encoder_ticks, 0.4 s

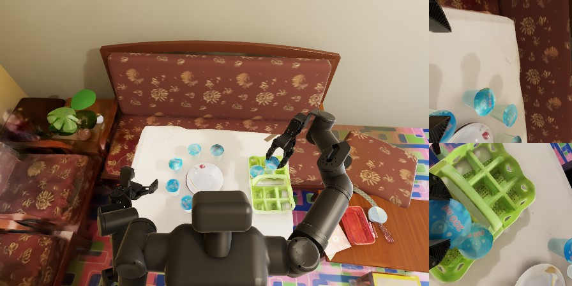R joints 85 -142 -57 -47 -38 -50 85, 476 -252 143, -33 27 -91, 64 77 0, 53. L joints 21 12 28 -153 -6 73 -49, 375 328 150, 78 -23 -58, -26 -96 3, 108. Camera -140 2 1232, 55 2 -84, 4 -100 0
3009,437,1398,1518,1615,1476,3019,53,2285,2183,2365,305,1984,2880,1496,108

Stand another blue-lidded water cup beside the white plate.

2923,481,1411,1375,1612,1604,3002,42,2285,2183,2365,305,1984,2880,1496,108
